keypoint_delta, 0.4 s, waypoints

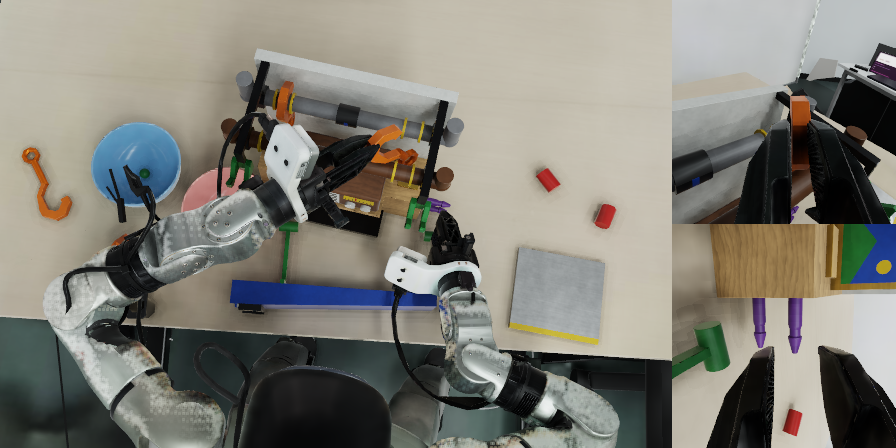R 150 862 229, -6 49 87, 14 -86 49, 24. L 34 638 257, 83 2 56, 55 -23 -80, 10. Camera 940, 0 97 26, 100 0 0

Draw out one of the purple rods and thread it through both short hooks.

R500500500501496503500503498 L521500511485529520493526502
